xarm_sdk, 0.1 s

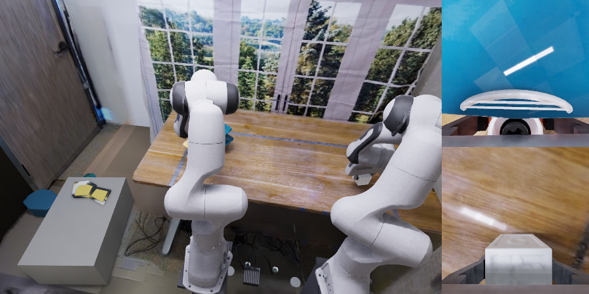R 489 -400 58, -1 0 -100, 34 -94 0, 53. L 582 426 92, 14 -9 -99, -52 -85 0, 62. Camera -477 111 1025, 73 14 -67, 19 -98 0
right.set_servo_cartesian([489.0, -399.7, 57.8, -179.9, 0.8, 20.0])
right.set_gripper_position(578)
left.set_servo_cartesian([581.9, 426.0, 92.4, -180.0, -9.7, -31.6])
left.set_gripper_position(672)

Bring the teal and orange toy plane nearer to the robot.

right.set_servo_cartesian([499.5, -418.4, 40.1, -180.2, 0.2, 20.2])
right.set_gripper_position(469)
left.set_servo_cartesian([581.7, 425.8, 106.6, -179.9, -9.6, -31.6])
left.set_gripper_position(575)
